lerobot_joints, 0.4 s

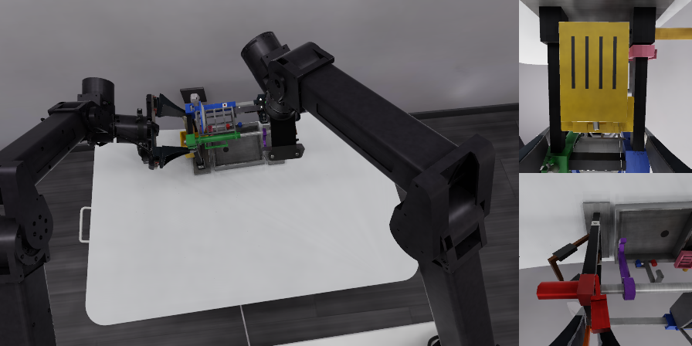R joints 27 133 120 -55 11 -155, 498 -89 146, 34 -1 -94, 1 100 0, 10. L joints -5 145 111 -36 68 -107, 497 97 116, 2 -93 -36, 100 2 0, 82. Camera 135 -7 743, 37 -5 -93, -13 -99 0
{"right_j1.pos": 27.0, "right_j2.pos": 133.5, "right_j3.pos": 119.5, "right_j4.pos": -54.9, "right_j5.pos": 10.5, "right_j6.pos": -155.2, "right_grip.pos": 11, "left_j1.pos": -4.7, "left_j2.pos": 145.2, "left_j3.pos": 110.6, "left_j4.pos": -36.3, "left_j5.pos": 68.0, "left_j6.pos": -107.1, "left_grip.pos": 93}

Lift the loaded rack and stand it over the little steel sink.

{"right_j1.pos": 26.9, "right_j2.pos": 133.4, "right_j3.pos": 119.2, "right_j4.pos": -54.3, "right_j5.pos": 10.3, "right_j6.pos": -155.8, "right_grip.pos": 28, "left_j1.pos": -4.7, "left_j2.pos": 144.6, "left_j3.pos": 108.9, "left_j4.pos": -34.1, "left_j5.pos": 68.1, "left_j6.pos": -108.5, "left_grip.pos": 100}
